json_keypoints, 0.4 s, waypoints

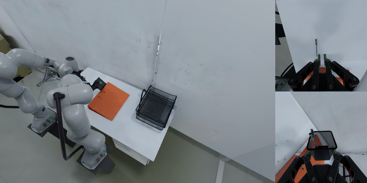R 480 6 174, 89 -9 -46, 36 -50 79, 77. L 406 212 118, -9 2 -100, 99 7 -9, 17. Camera -92 -736 1238, 52 28 -81, 48 -88 0
{"right": {"points": [373.4, 16.8, 228.9, 462.3, 30.6, 135.8, 497.0, -18.0, 212.4]}, "left": {"points": [417.0, 208.8, 237.6, 424.7, 213.0, 116.5, 387.9, 210.4, 119.7]}}

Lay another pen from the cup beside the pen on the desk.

{"right": {"points": [373.3, 16.8, 228.6, 469.3, 20.8, 151.2, 489.8, -8.0, 196.6]}, "left": {"points": [536.2, 74.5, 308.8, 520.9, 125.1, 199.5, 485.4, 117.8, 207.4]}}
